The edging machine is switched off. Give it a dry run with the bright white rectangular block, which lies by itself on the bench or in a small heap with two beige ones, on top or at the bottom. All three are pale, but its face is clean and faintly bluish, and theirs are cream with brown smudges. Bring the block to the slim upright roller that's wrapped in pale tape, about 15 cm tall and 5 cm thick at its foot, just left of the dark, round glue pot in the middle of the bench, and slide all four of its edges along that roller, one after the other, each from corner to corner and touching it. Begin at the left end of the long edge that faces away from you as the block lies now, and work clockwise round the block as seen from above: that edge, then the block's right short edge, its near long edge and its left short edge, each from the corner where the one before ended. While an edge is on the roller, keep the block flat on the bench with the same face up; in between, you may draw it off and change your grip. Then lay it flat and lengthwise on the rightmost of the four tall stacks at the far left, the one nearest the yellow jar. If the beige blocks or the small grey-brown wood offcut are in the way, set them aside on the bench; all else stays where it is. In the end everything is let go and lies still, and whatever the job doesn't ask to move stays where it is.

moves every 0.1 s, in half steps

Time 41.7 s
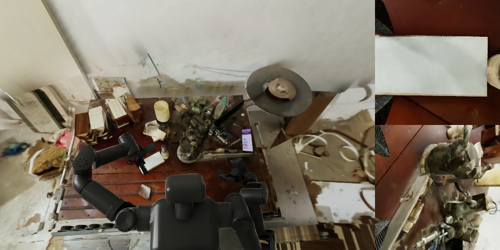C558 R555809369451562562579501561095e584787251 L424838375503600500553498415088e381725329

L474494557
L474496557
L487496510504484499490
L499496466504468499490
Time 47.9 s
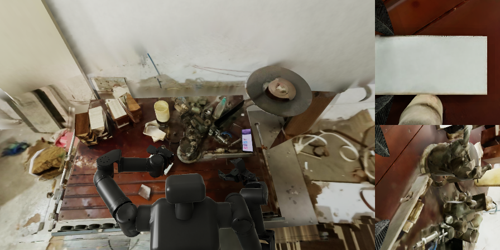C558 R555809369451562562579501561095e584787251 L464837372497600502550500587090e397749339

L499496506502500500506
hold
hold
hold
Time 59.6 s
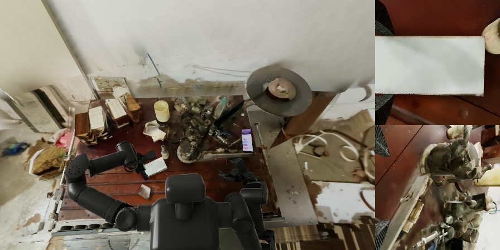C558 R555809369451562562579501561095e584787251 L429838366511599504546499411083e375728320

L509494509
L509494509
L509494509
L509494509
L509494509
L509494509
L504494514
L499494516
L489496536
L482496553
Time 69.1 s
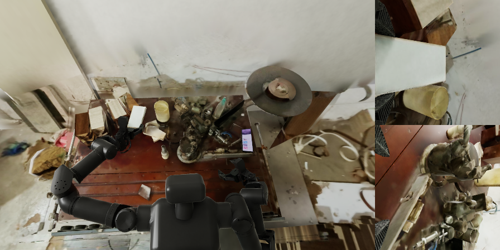C558 R555809369451562562579501561095e584787251 L414787435508556583600500491084e370727309

L516490552500466500490
L515492554500464502490
L518498552500464500490
L520500551500464500490
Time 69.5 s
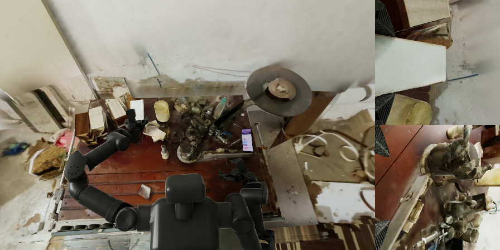C558 R555809369451562562579501561095e584787251 L416784446485555582598500519084e378726324

L518504550498464500490e568494583
L522504551500464500490e576496581
L518502550500464502490
L520508548500462502490
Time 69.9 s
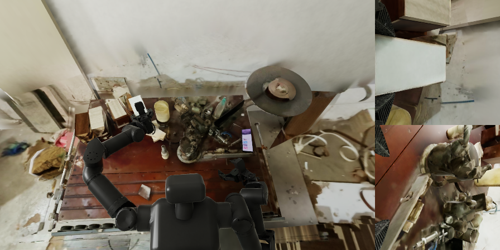C558 R555809369451562562579501561095e584787251 L419784455463556574589499545084e393726340

L521510545500462502490
L525512543500464500490
L490514542500476500490
L456516543498486500490
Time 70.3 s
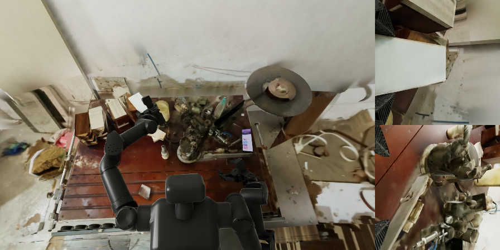C558 R555809369451562562579501561095e584787251 L420786464449556565578499562083e411730350

L435516539498488502490
L443514537500492502490
L451518534500492502490
L452516528498492502490
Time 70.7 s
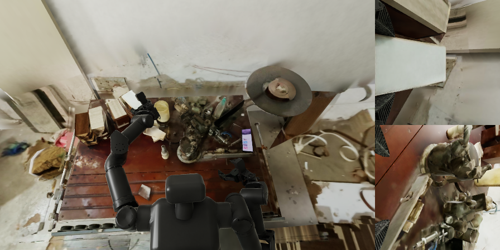C558 R555809369451562562579501561095e584787251 L409789472445556562574499567083e417732353

L467514519
L472514513
L475516510
L479518507
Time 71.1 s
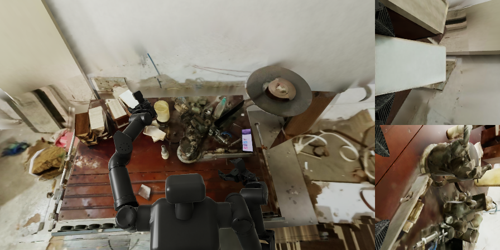C558 R555809369451562562579501561095e584787251 L404791475444556561574500568083e421734354

L483514505500498502490
L485512504
L488510504
L492510501
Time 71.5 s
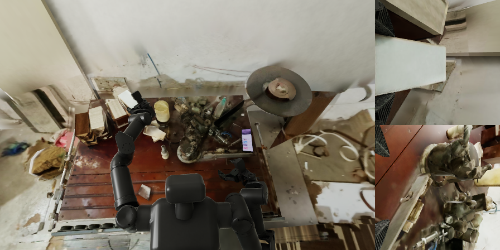C558 R555809369451562562579501561095e584787251 L402792476443555561573499568083e423736354

L496514499
L500516498
L498516500
L498510500
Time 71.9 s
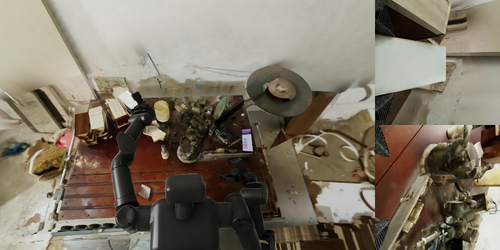C558 R555809369451562562579501561095e584787251 L401795476443555561573499568083e424737354

L498506498
L498504498
L498504498
hold
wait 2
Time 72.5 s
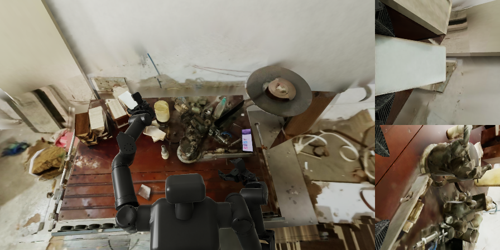C558 R555809369451562562579501561095e584787251 L401795476443555561573500568083e424737354

hold
hold
hold
L500500500500500500514
L500500500500500500512
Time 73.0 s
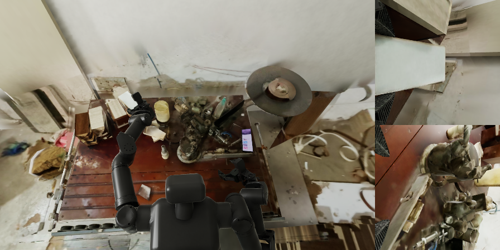C558 R555809369451562562579501561095e584787251 L401795476443555561573500568086e424737354

L500500500500500500510
L500500500500500500506
hold
hold
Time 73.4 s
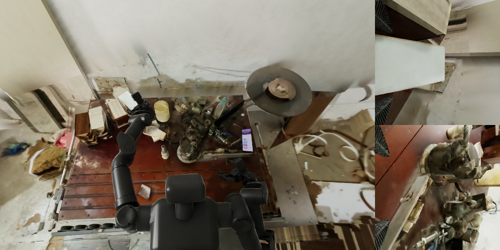C558 R555809369451562562579501561095e584787251 L401795476443555561573500568094e423737354

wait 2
L514480486
L526460472
L539442467
L547436464
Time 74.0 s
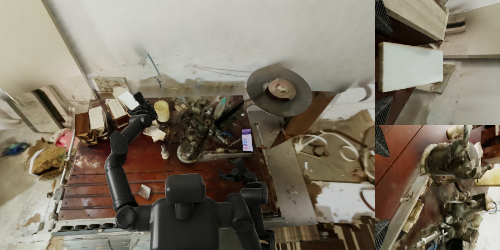C558 R555809369451562562579501561095e584787251 L406788469442555560572501569094e415732352

L554430457
L557424451
L536450472
L515478496
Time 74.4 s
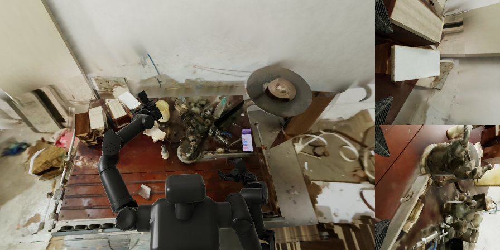C558 R555809369451562562579501561095e584787251 L414777462443555561573500568094e409726350

hold
hold
hold
hold
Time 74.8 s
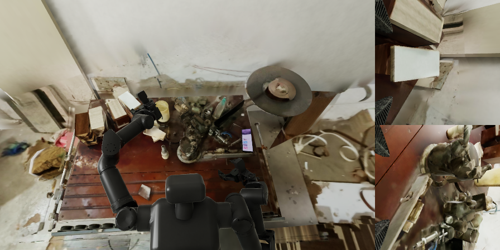C558 R555809369451562562579501561095e584787251 L414776462443555561573500568094e409725350

hold
hold
hold
hold
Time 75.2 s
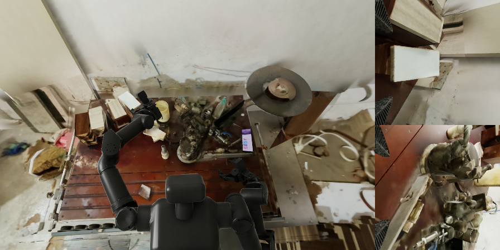C558 R555809369451562562579501561095e584787251 L414776462443555561573500568094e409725350

hold
hold
hold
hold
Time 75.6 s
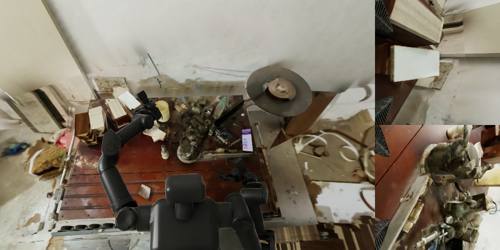C558 R555809369451562562579501561095e584787251 L414776462443555561573500568094e409725350

done
